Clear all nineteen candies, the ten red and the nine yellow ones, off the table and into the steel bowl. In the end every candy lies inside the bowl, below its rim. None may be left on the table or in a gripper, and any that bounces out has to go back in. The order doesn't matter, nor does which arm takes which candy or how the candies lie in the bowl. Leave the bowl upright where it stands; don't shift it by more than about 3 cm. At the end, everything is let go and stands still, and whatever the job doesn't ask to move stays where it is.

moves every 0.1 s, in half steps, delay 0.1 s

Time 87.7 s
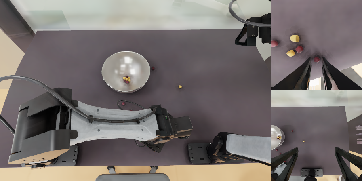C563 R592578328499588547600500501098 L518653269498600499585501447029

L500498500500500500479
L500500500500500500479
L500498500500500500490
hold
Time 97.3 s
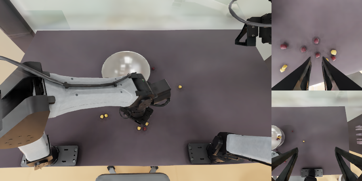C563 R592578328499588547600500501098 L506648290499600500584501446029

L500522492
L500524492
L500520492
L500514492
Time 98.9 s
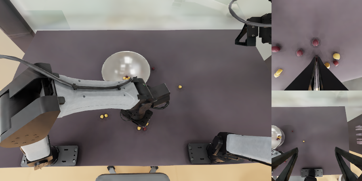C563 R592578328499588547600500501098 L506653290498600500585502447006

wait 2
L497460505
L493420511502500499500
L497388540506500493500
L510366572510502482500
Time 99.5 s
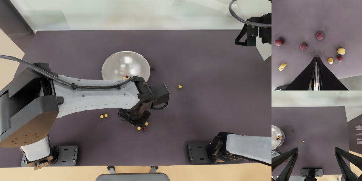C563 R592578328499588547600500501098 L502648288491600496585506447006

L507362592513502478500
L500368595513504480500
L503404566512506484500
L505436540511508486500
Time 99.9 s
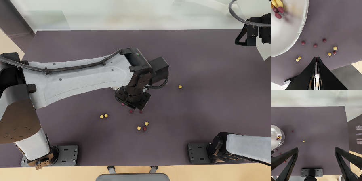C563 R592578328499588547600500501098 L502631301498600499586501449006

L504460519508508492500
L501464515508506494500
L503462515508504492500
L503462515508502492500
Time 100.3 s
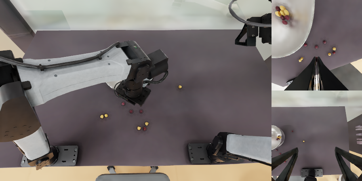C563 R592578328499588547600500501098 L503631301498600499585501447006

L503466515508502494500
L502476511505500495500
L500490508
L497500503
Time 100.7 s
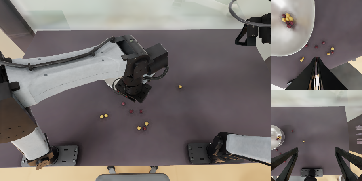C563 R592578328499588547600500501098 L503626303502600502585500447006

hold
hold
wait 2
L492492527502500499500
L483482554
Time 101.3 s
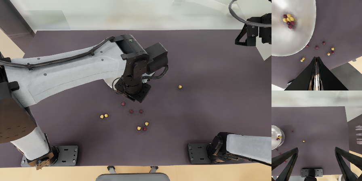C563 R592578328499588547600500501098 L503626304502600502585500447006

L478476569
L482488576504502499500
L484506576502506499500
L485520571500506502500
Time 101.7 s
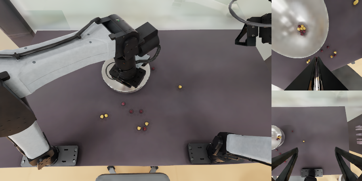C563 R592578328499588547600500501098 L499620317506600507586498449006

L491544566499506504500
L499562564500506502500
L505572559500506502500
L503580556498506501500
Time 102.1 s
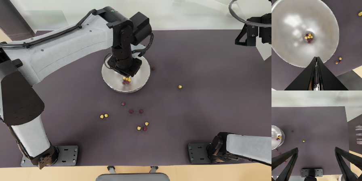C563 R592578328499588547600500501098 L497624329507599510586499449006

L502584552498506501500
L502584546497504503500
L499572522493504504500
L499568514491504504500
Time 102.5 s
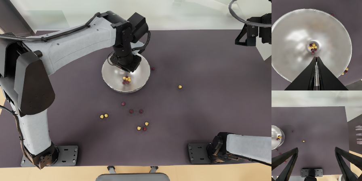C563 R592578328499588547600500501098 L498632338509599513585499448006

L501564515493504504500
L498566516491502504500
L499564512491502504500
L502556511493502503500
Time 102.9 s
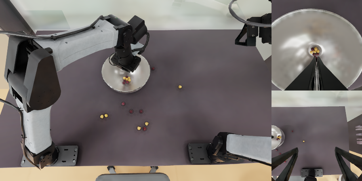C563 R592578328499588547600500501098 L497637341508599512585499447006

L504548509494502501500
L504546507493502503500
L503548507491502502500
L506546508494502501500
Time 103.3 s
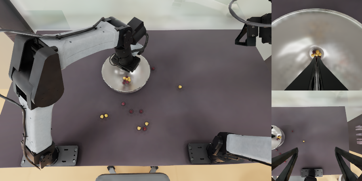C563 R592578328499588547600500501098 L497640343508599512585500447006

L508540510
L507534506
L506534501494502501500
L506530499494500501500
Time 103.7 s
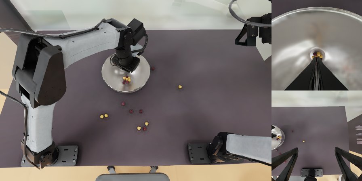C563 R592578328499588547600500501098 L497641344508599512585500447006

L508530500494500501500
L508530500
L506530499494500501500
L505526497
L504514499
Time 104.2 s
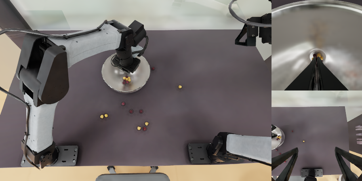C563 R592578328499588547600500501098 L497645344507599511585500447006

L504504499
L504500499
hold
hold
